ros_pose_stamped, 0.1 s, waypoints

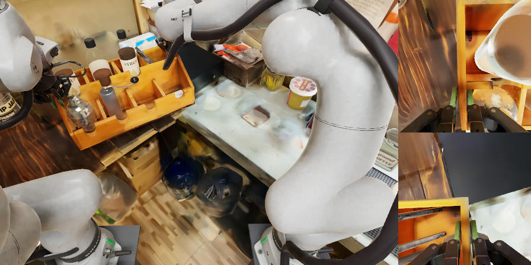R 665 75 204, 35 19 -92, 51 -86 2, 12. L 363 422 196, 28 17 -95, 52 -85 0, 12. Camera -202 -32 683, 66 -1 -75, -1 -100 0
right_pose: {position: {x: 0.6645, y: 0.0747, z: 0.2041}, orientation: {x: -0.945, y: -0.259, z: -0.197, w: 0.046}}
right_gripper: {position: 0.0123}
left_pose: {position: {x: 0.3634, y: 0.4224, z: 0.1963}, orientation: {x: -0.950, y: -0.266, z: -0.159, w: 0.045}}
left_gripper: {position: 0.0119}

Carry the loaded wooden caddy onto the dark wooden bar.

right_pose: {position: {x: 0.6723, y: 0.1143, z: 0.2000}, orientation: {x: -0.936, y: -0.289, z: -0.191, w: 0.059}}
right_gripper: {position: 0.0001}
left_pose: {position: {x: 0.3499, y: 0.4351, z: 0.1998}, orientation: {x: -0.949, y: -0.267, z: -0.163, w: 0.048}}
left_gripper: {position: 0.0002}
